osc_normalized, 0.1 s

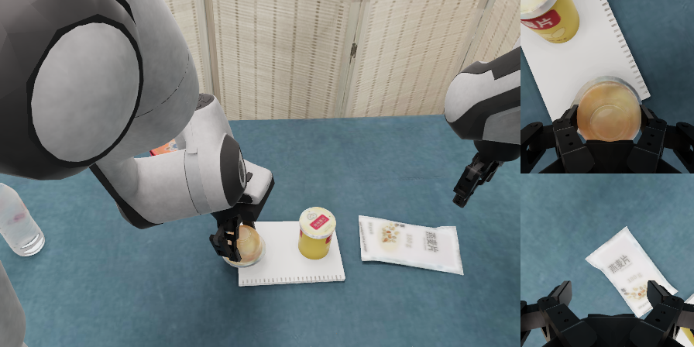R 435 -362 173, 0 0 -100, -69 72 -1, 85. L 382 63 62, -7 -20 -98, -94 34 0, 64. Camera -88 13 767, 68 2 -73, 3 -100 0

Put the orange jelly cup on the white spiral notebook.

[0.000, 0.000, 0.000, 0.000, 0.000, 0.000, -1.00, 0.012, -0.034, -0.004, 0.000, 0.000, 0.000, 0.44]
